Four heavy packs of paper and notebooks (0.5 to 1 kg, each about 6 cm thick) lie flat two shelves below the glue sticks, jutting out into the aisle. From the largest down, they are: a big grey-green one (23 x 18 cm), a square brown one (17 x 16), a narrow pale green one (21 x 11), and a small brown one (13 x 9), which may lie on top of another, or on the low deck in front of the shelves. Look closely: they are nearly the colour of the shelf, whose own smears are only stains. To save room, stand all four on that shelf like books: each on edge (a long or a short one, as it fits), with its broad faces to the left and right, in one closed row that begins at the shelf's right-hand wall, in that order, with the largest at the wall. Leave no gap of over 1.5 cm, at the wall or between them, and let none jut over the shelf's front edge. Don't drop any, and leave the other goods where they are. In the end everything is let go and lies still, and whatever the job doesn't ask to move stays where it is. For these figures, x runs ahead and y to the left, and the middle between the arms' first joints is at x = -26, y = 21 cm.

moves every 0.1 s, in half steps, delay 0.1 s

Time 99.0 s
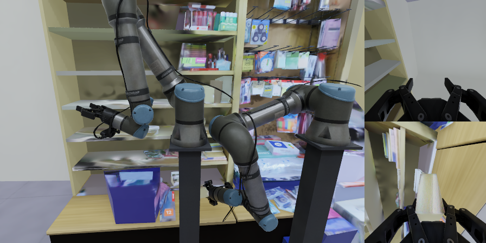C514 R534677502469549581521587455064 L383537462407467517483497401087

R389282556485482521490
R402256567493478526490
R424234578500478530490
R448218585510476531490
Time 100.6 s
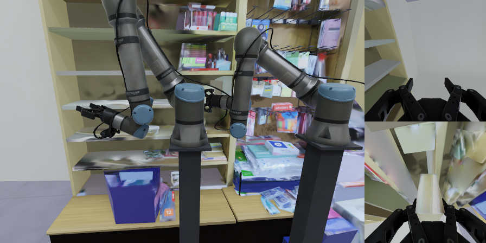C514 R525541538428503570491599487064 L383537462407467517483497401087

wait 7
R497498512502500498490
R495498524506502496490
R492498534508504496490
R492500532510504497490
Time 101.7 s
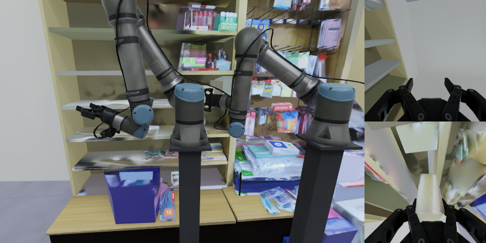C514 R524540540429502570492599489064 L383537462407467517483497401087

R492506532506504496490
R494510532504504496490
R494510534502506496490
R494510534502504496490
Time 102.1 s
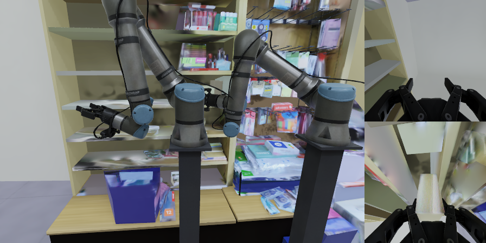C514 R522540546430500572493600494064 L383537462407467517483497401087

R494510534502504496490
R494512534502504496490
R494512534504506496490
R495510528502504496490
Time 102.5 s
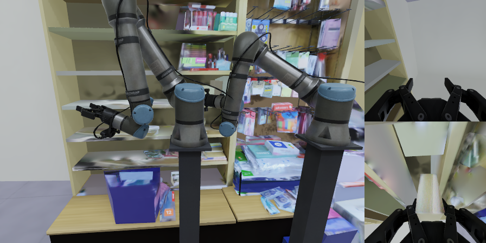C514 R521541551432500573495600496064 L383537462407467517483497401087

R495510528502504496490
R494510530
R494510534502504496490
R494512534502504496490
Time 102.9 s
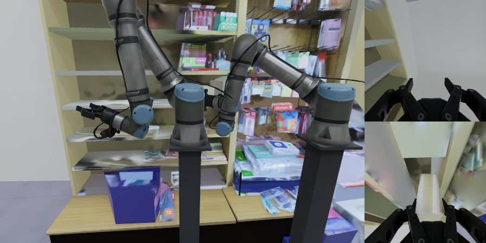C514 R519542557434500575496600497064 L383537462407467517483497401087

R494512534504504496490
R494512534502504496490
R497510528
R501504516499504510490
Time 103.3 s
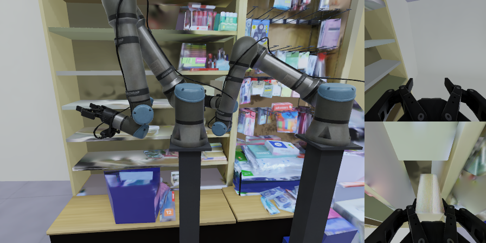C514 R518544562435500576498600499064 L383537462407467517483497401087

R508500506499502526490
R512498503498502536490
R512500501496500536490
R512500503496502536490
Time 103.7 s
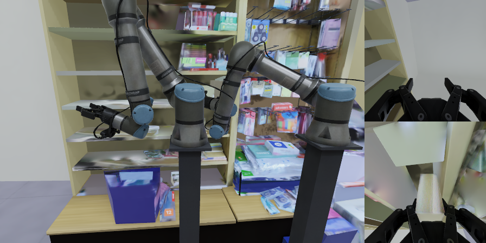C514 R519543564437490577483599499064 L383537462407467517483497401087

R514502503496502536490
R512502503498502536490
R512502501498500536490
R512502501496500536490
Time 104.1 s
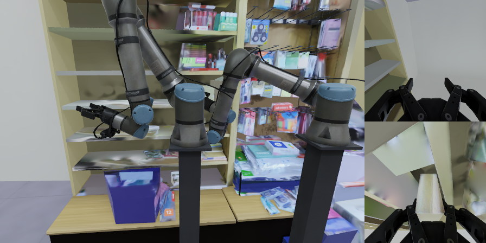C514 R521542564441477578461592498064 L383537462407467517483497401087

R512502501496500536490
R514504503496502536490
R512504503498502536490
R514506501496500536490
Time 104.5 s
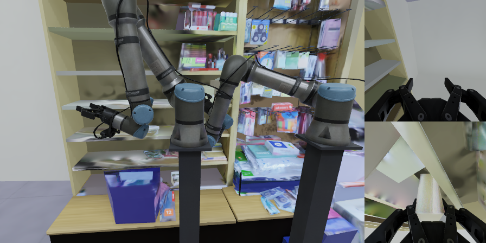C514 R523542564449465578440580496064 L383537462407467517483497401087

R512506501496500536490
R512508501496500536490
R512508501498502536490
R512508503498502536490
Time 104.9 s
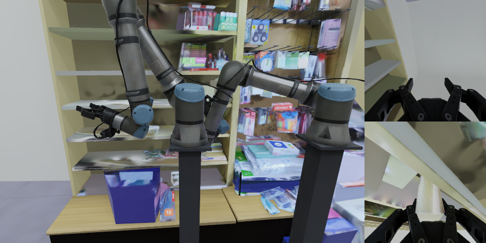C514 R526542564458456579423564495064 L383537462407467517483497401087

R512508503496500536490
R510510506496500536490
R512512507496500534490
R509512510498502534490
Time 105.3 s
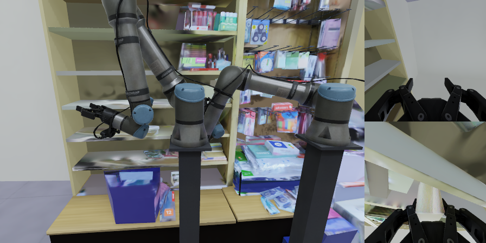C514 R528543565470449580411545495064 L383537462407467517483497401087

R509510510496500534490
R506508508499500524490
R506508508497500520490
R504510508499500520490
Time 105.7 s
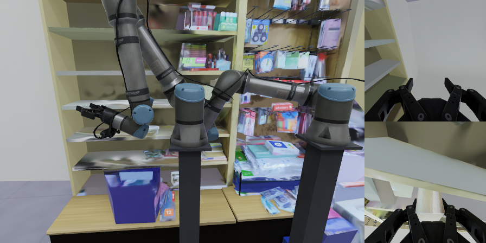C514 R529543566480445581404527495064 L383537462407467517483497401087

R505510510497500522490
R506510508499500520490
R506510506497500518490
R506510506499500518490
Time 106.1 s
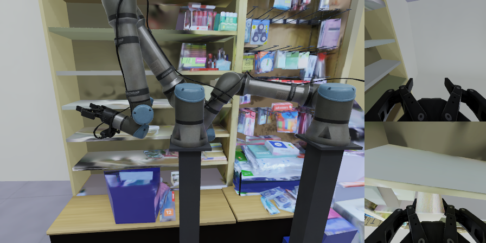C514 R530544568488443581401514495064 L383537462407467517483497401087

R504508504497500514490
R504506504499502510490
R504506504500500508490
R504506502500500508490
